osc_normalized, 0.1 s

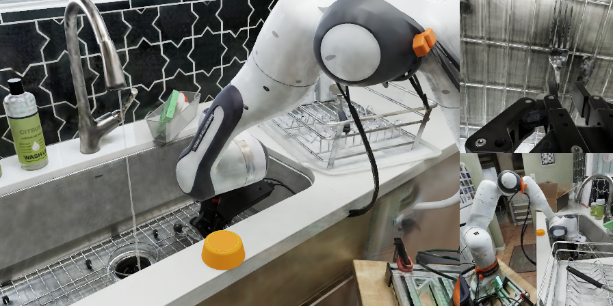R 480 -303 63, 5 -4 -100, 63 78 0, 24. Camera 353 520 733, 9 -88 -46, -99 -11 0

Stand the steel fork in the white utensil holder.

[0.000, 0.000, 0.000, 0.000, 0.000, 0.000, 0.45]
